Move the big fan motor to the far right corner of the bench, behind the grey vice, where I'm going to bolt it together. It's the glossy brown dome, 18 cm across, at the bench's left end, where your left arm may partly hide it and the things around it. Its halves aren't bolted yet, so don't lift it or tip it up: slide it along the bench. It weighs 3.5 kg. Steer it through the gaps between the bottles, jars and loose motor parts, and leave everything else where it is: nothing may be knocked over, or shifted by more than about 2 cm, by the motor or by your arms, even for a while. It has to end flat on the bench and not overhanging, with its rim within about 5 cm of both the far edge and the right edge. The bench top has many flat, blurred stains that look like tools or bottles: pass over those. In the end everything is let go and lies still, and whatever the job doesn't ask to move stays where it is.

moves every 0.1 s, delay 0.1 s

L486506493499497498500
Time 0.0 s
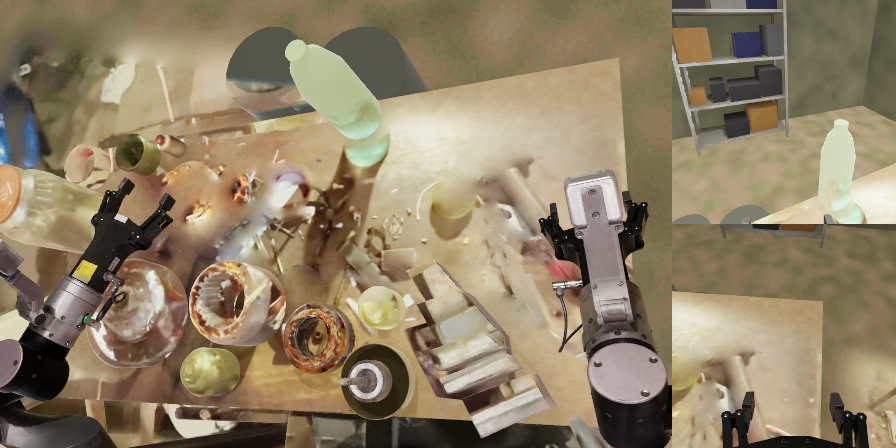C562 R499683298495559581600500506071e511674172 L365649310538527588592501460071e357676188

L471512486497493495500
L457518477494490494500
L451520472493490495500
L449520468491491498500
L449521466489492499500
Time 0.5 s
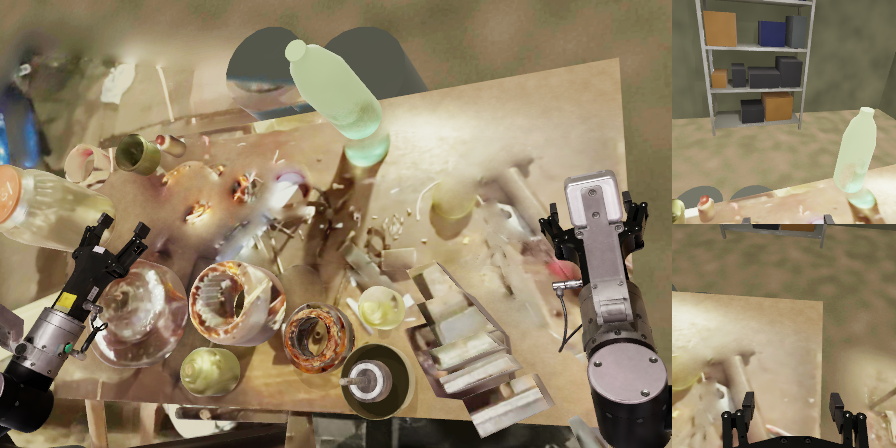C562 R499683298495559581600500506071e511674172 L348656300529531590596491472071e358675180

L450519463487494504500
L451520462486496507500
L452521460483499511500
L453523459481500514500
L456524461479503518500
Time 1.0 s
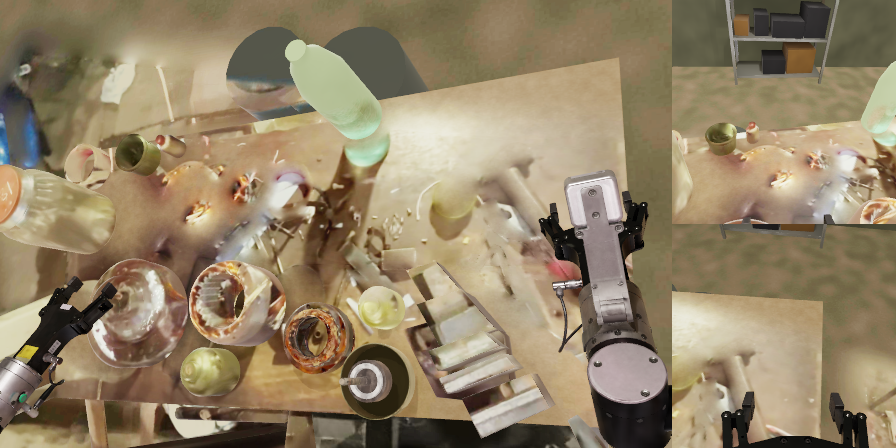C562 R499683298495559581600500506071e511674172 L326666281520555581598494480071e345666166

L460525463477506519500e448445472
L465524468477508519500e450440479
L468525471478509520500
L474523477480509518500
L478521481482508517500
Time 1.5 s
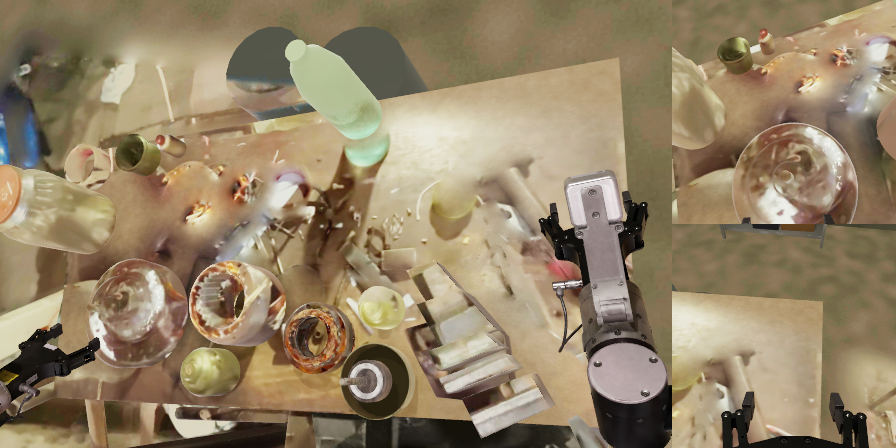C562 R499683298495559581600500506071e511674172 L308679264505585553594515468071e324643156

L482519485484508515500e475458507
L486519487485508513500e478460510
L487516489487507512500
L489514492488506510500
L491513493490505508500
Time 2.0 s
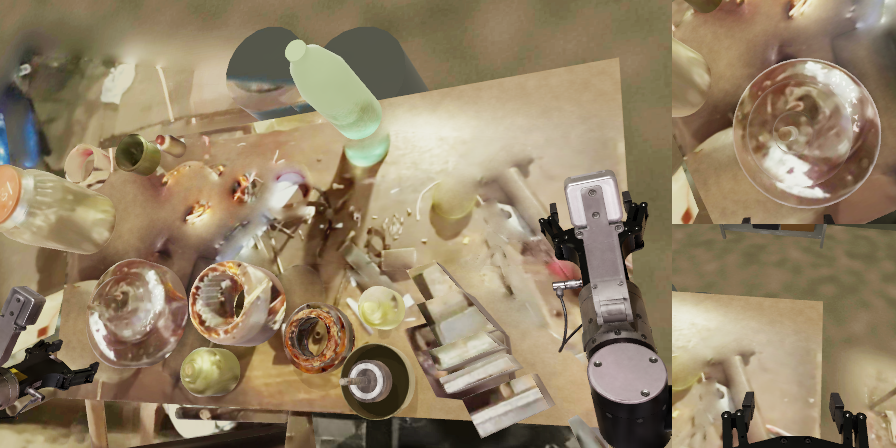C562 R499683298495559581600500506071e511674172 L300687258489595529584525452071e313626159

L492511494491505508500
L494510495493504506500
L496509497494504505500
L497505498496502503500e495490507
hold
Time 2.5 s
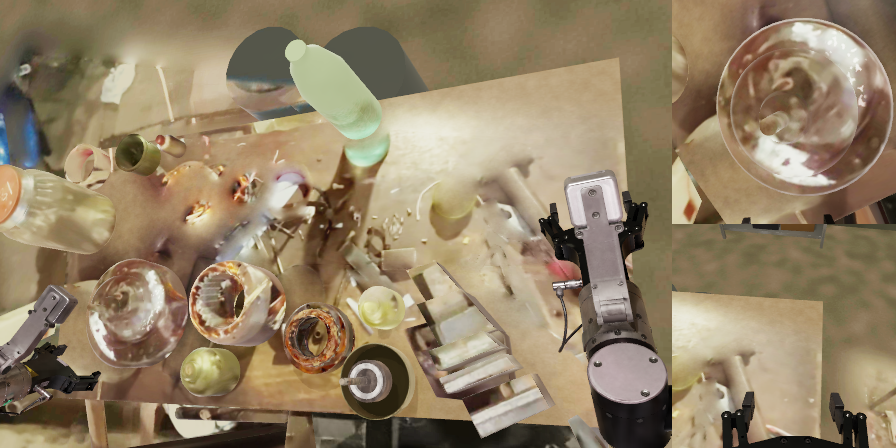C562 R499683298495559581600500506071e511674172 L297692255480596518578527443071e309620164

hold
hold
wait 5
L501513500502500500500
L501525500504500500500
L504529499504500499500
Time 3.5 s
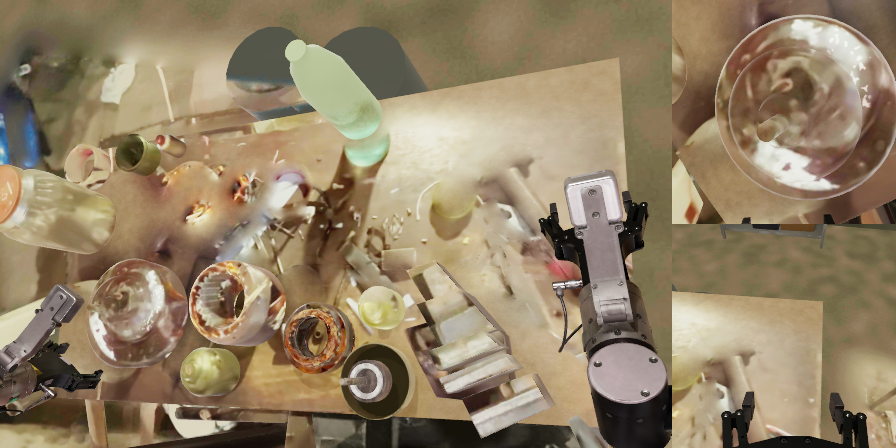C562 R499683298495559581600500506071e511674172 L296695256478596520576529442071e309620165

L505525501505500499500
L508516506503500499500
L510509508
L509503512
L509501512
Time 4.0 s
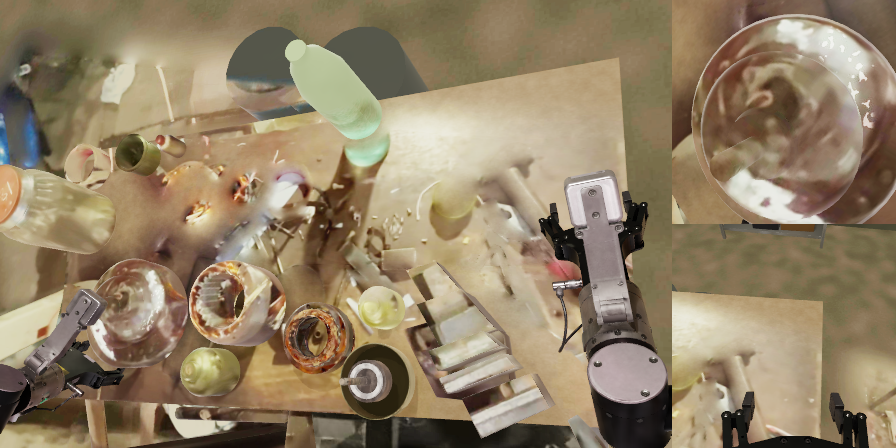C562 R499683298495559581600500506071e511674172 L299704258479595523577531444071e310625165

L510498516502502499500
L512496519503503499500
L512496520503503499500
L513496521503503499500
L514497522503503499500
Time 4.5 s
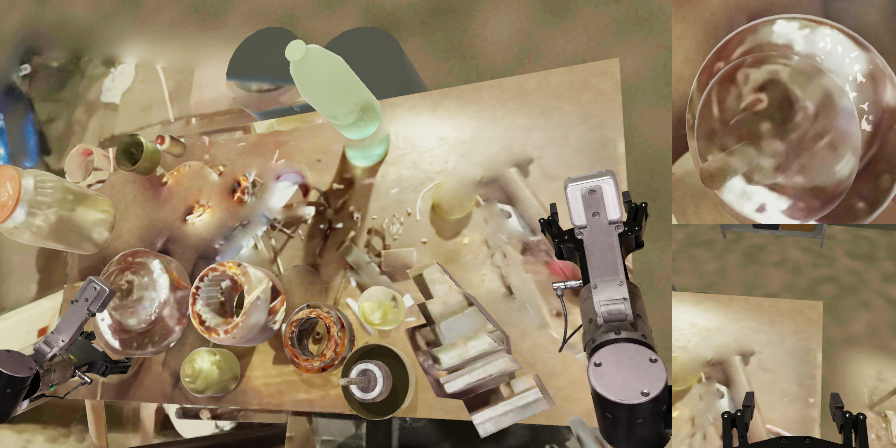C562 R499683298495559581600500506071e511674172 L302704263479595524577531444071e309626170

L514497522503503499500
L515496523502503498500
L516496523502502498500
L516496524503503498500
L516496525504503498500
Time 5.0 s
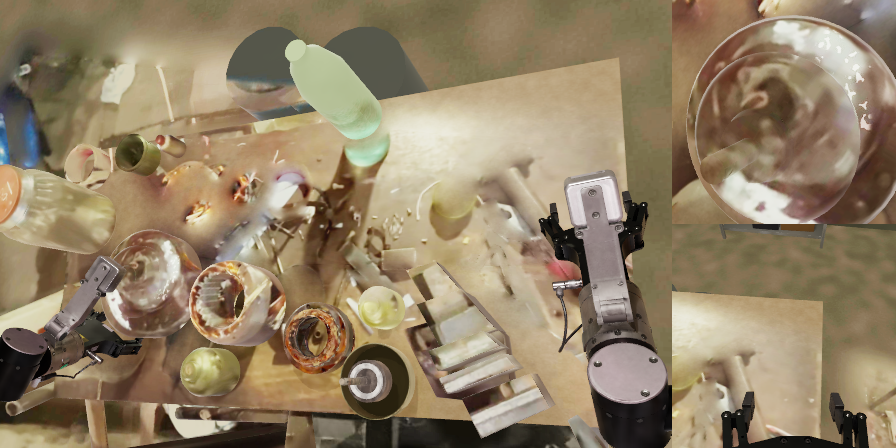C562 R499683298495559581600500506071e511674172 L306705271481595526577531443071e307627178

L517495525504504498500
L517495526504504498500
L517495526503504498500
L518495527503505498500
L518495527504506498500
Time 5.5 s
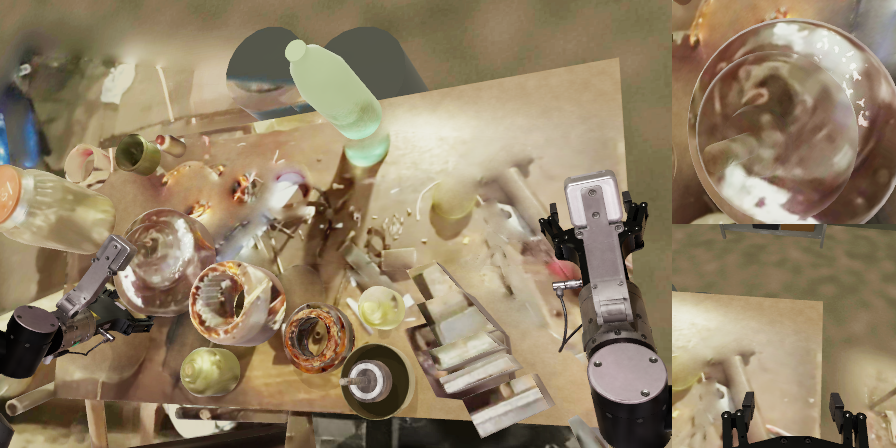C562 R499683298495559581600500506071e511674172 L312705281484594529575530441071e306627186

L518495528504506498500
L519494528504507497500
L520494529504508497500
L520494529503509497500
L520494528503510497500
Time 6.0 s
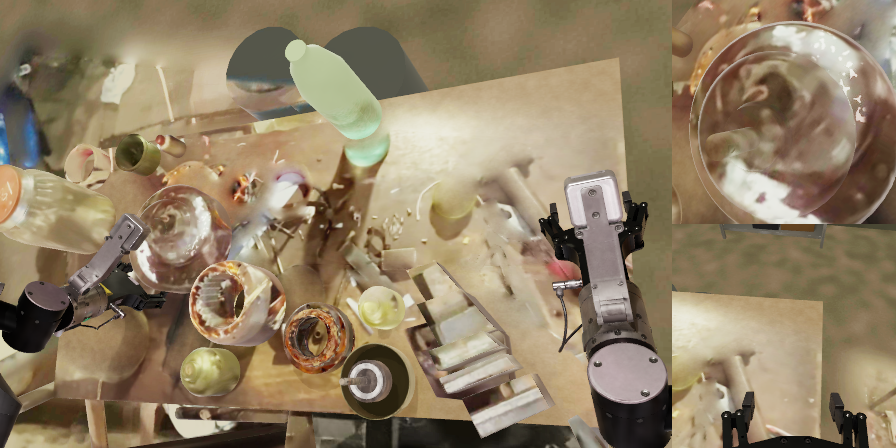C562 R499683298495559581600500506071e511674172 L319705292490594533570530435071e307627195

L521493528503511497500
L523494528503512497500
L525496528503513497500
L527496527503514496500
L528497525502515496500
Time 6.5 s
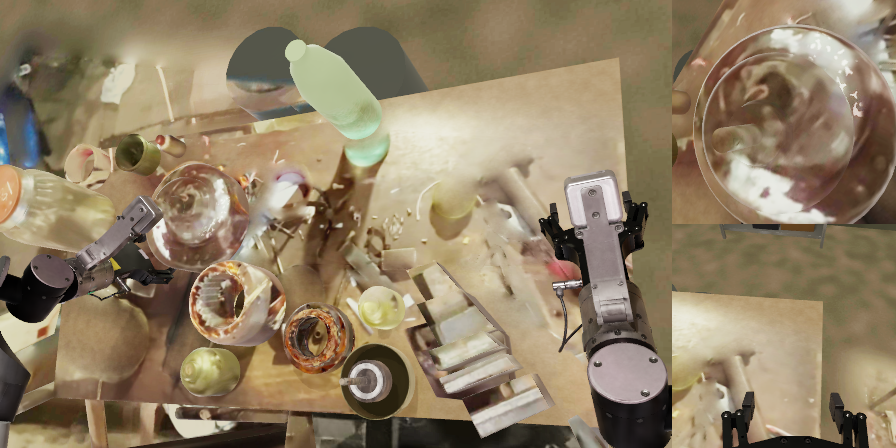C562 R499683298495559581600500506071e511674172 L325704303498593536557531424071e309630203

L529497524501516497500
L531498522501517497500
L533498522501518497500
L534498520501518498500
L534498519500518498500
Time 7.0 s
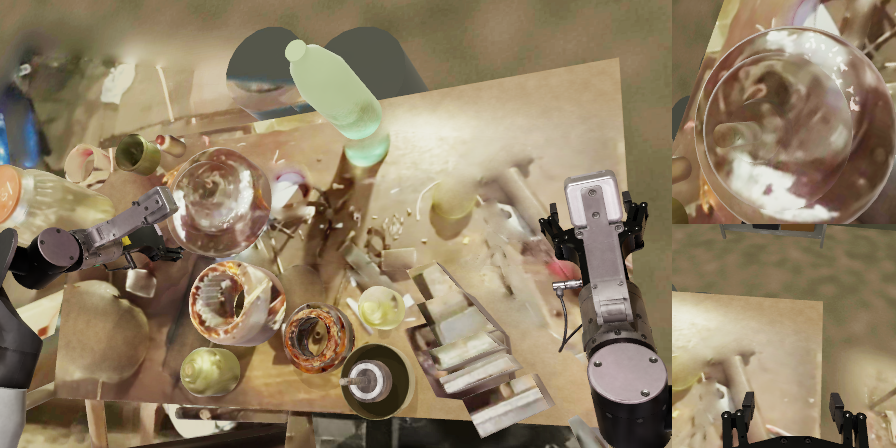C562 R499683298495559581600500506071e511674172 L333704314507593536535531412071e313635212

L536498517500518498500
L537498517501519498500
L538498514501519499500e512500522
L539498513500518499500e512498522
L539498511500518500500
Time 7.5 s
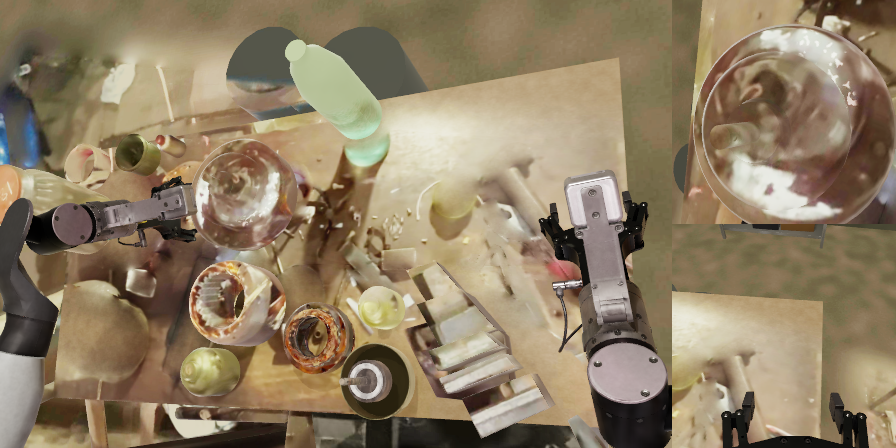C562 R499683298495559581600500506071e511674172 L343704321516593532508531405071e318637222

L540498509501517500500
L541499506501516499500
L541499504501515499500
L541499501500514500500e510497514
L541499499500513501500e508495514
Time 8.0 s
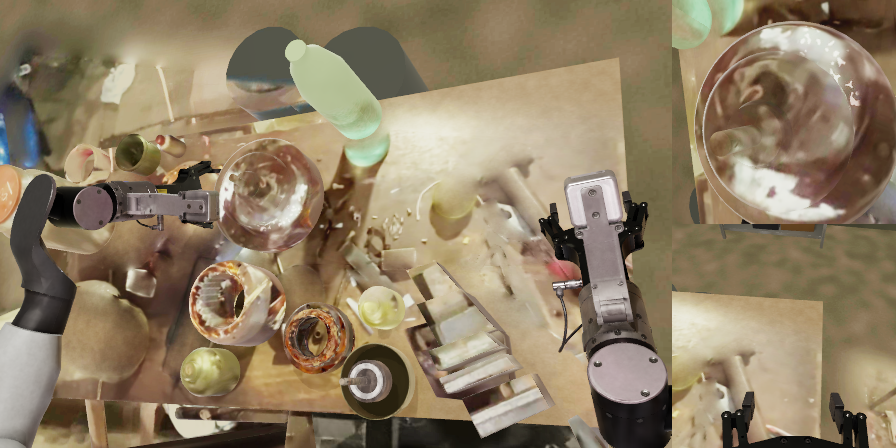C562 R499683298495559581600500506071e511674172 L356704325520594529485532406071e323637229

L541499497501512500500
L541499496501510500500
L542499493501508500500
L543498491501507499500
L543499489501505499500
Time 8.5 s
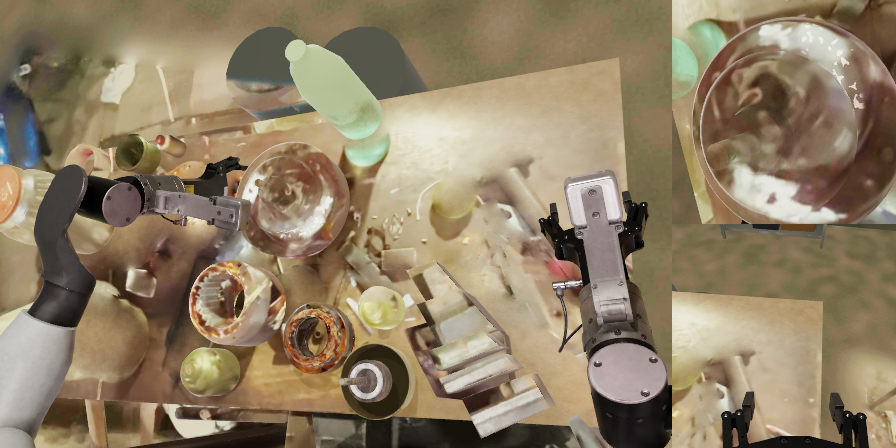C562 R499683298495559581600500506071e511674172 L368704325520594527472532409071e325636233

L541500487501502499500e504498506
L540501485500500499500e504498506
L539499485500500499500
L536499486500498499500
L539499484499496498500
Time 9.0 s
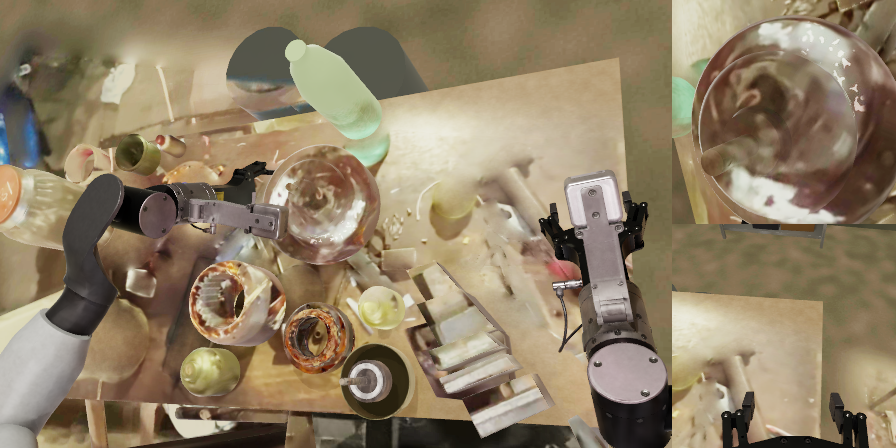C562 R499683298495559581600500506071e511674172 L380704321517594530476533409071e327637234

L542499483499495497500
L543499483499495497500
L543499484499494496500e512502510
L544499484499493496500e514502511
L545498486499494495500
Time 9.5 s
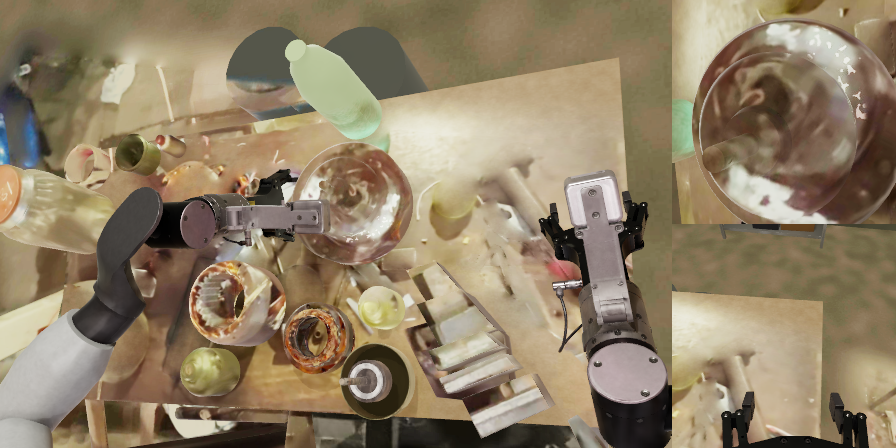C562 R499683298495559581600500506071e511674172 L393704316513594531493533406071e331639236

L546497488499494494500
L548497490499494492500
L549497492498495491500
L549497494498496491500
L548497496499496491500
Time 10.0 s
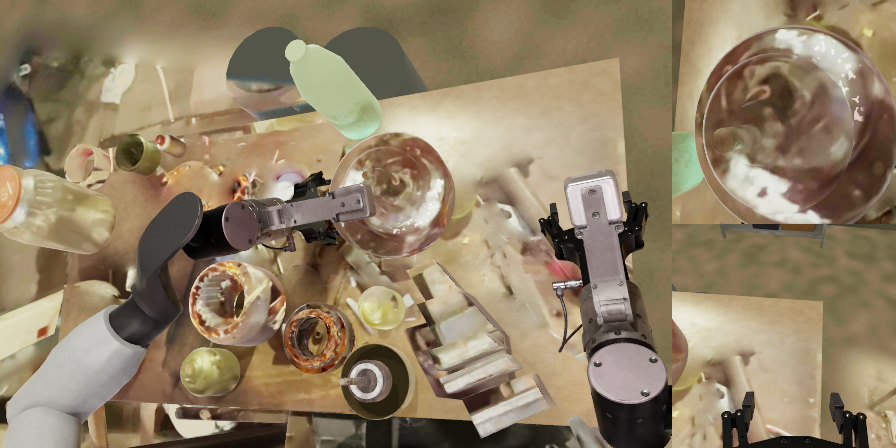C562 R499683298495559581600500506071e511674172 L410704313517593532510531405071e339644240

L548496498499497490500
L548496499499498489500
L547496500499499489500
L547496500500499489500
L547495501500499490500
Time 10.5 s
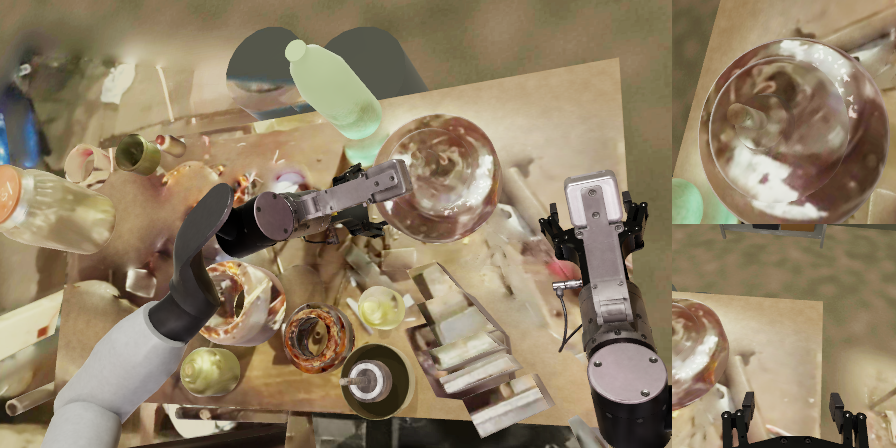C562 R499683298495559581600500506071e511674172 L428704315528590533522527406071e351651241

L547495501499500490500
L547495501499500491500
L547495502500501491500
L544495502500502492500
L539494502500502493500
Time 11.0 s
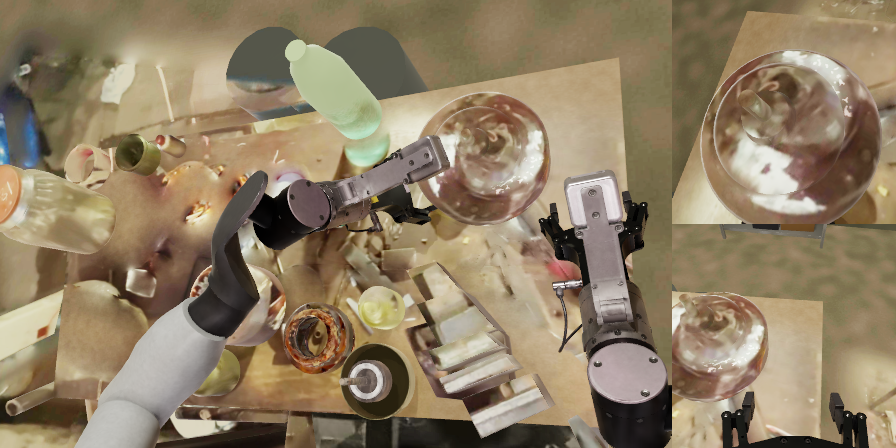C562 R499683298495559581600500506071e511674172 L445705318538586534529524407071e363656242

L533494501500502495500
L524492500500502496500
L522492500500502497500
L522492500501503497500
L523492501501503497500
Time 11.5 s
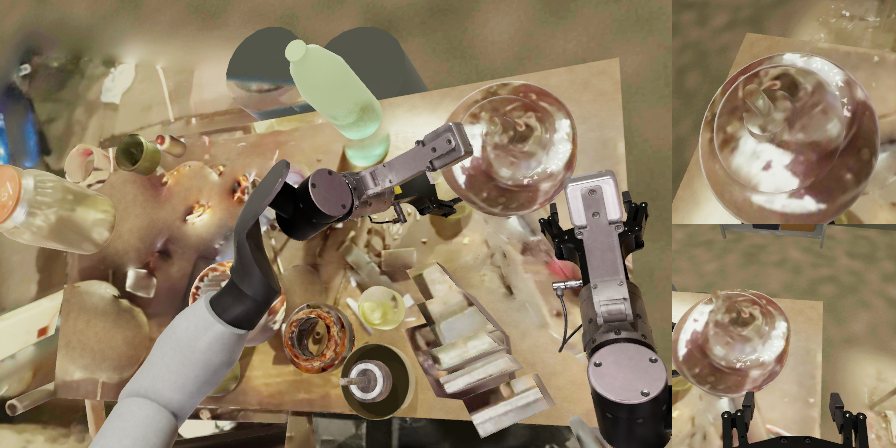C562 R499683298495559581600500506071e511674172 L453705320541585533530521407071e370656243

L521492500501503497500
L519491499501503498500
L519491499501503498500
L519492499501503498500
L519492499501503497500
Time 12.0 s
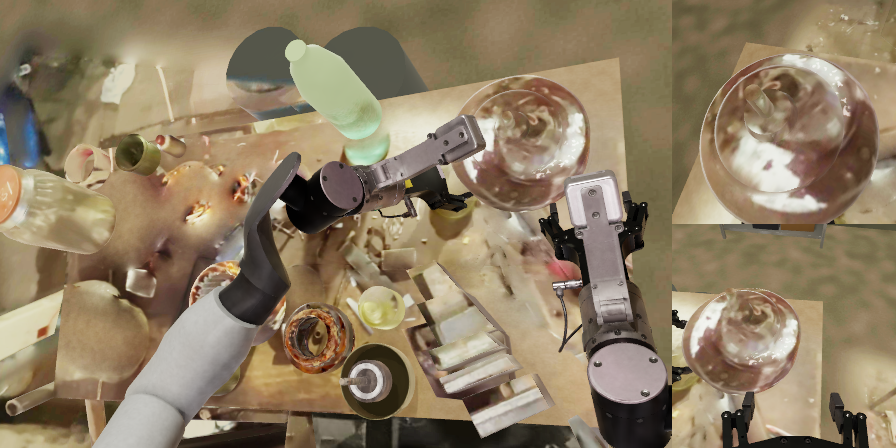C562 R499683298495559581600500506071e511674172 L457705321542585533530521407071e374655244

L517492498501503497500
L515492497500502498500
L513492497
L513492497501502498500
L512492497501503498500
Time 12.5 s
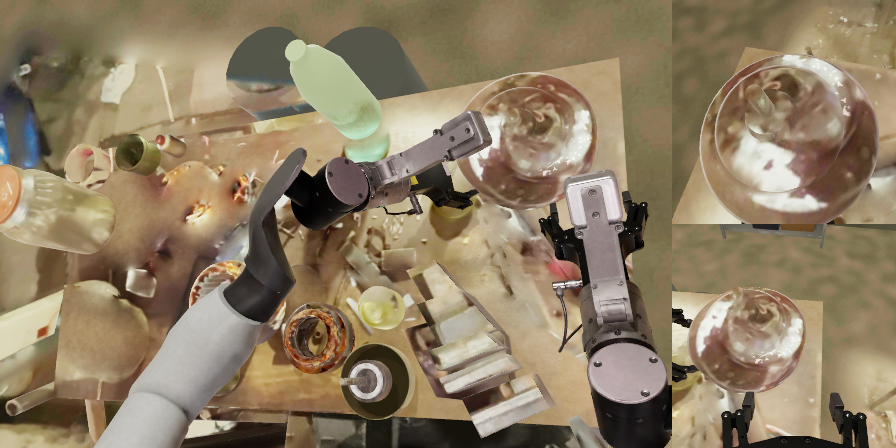C562 R499683298495559581600500506071e511674172 L459705322543585532530521407071e375654244

L512492497501503498500
L512492497501503498500
L512492497501502498500
L512492497501502498500
L501485494501502498500
L491478491501502498500
L484464490
L478455494
L488465499
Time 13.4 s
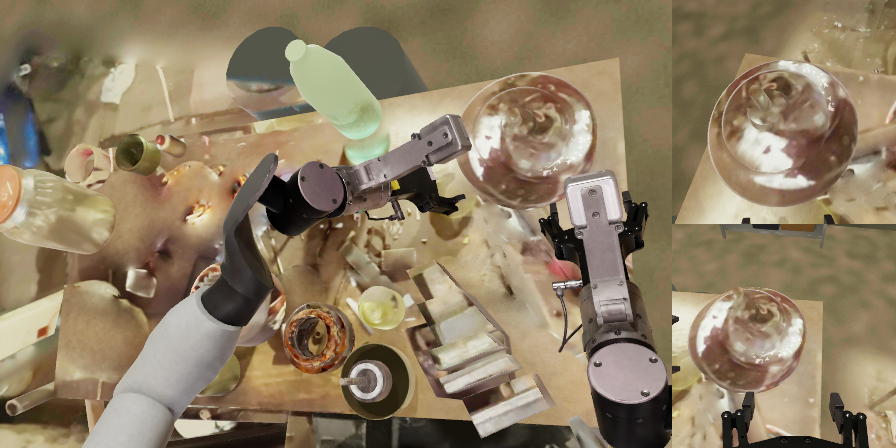C562 R499683298495559581600500506071e511674172 L454695318544584531529519406071e369654244

L497485502
L501498499
hold
hold
hold
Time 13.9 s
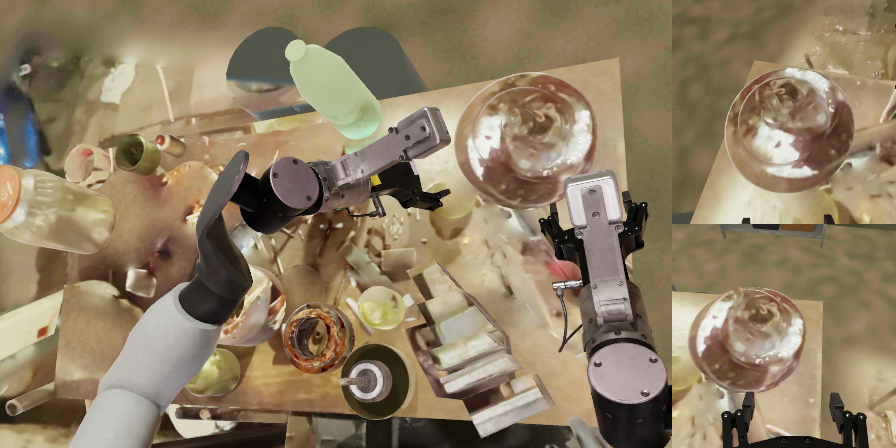C562 R499683298495559581600500506071e511674172 L452689318545583532529521406071e365652246

hold
hold
hold
hold
hold
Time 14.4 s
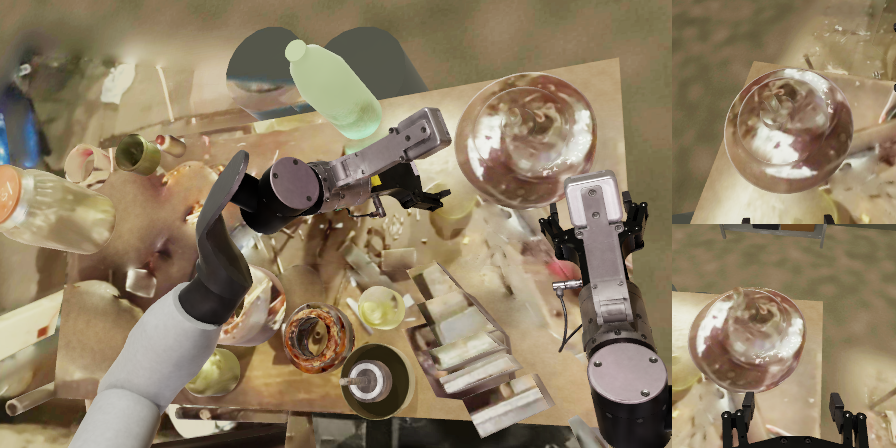C562 R499683298495559581600500506071e511674172 L453689318545583532528521406071e365651246

hold
hold
hold
hold
hold
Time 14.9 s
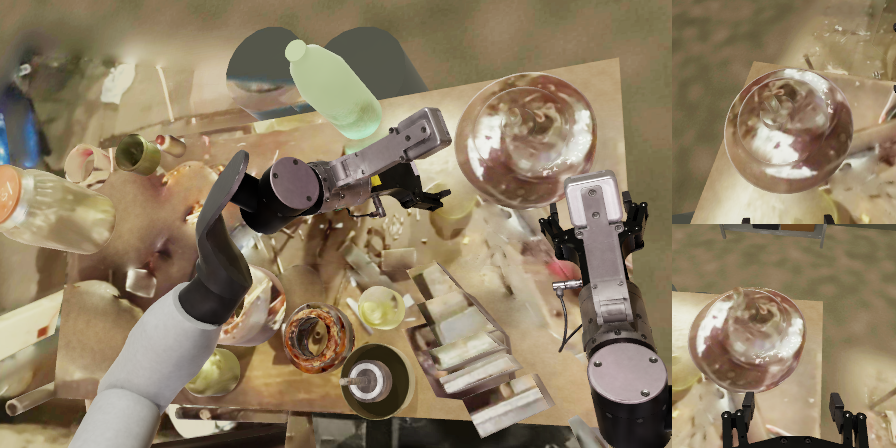C562 R499683298495559581600500506071e511674172 L453689318545583532528521406071e365651246

done
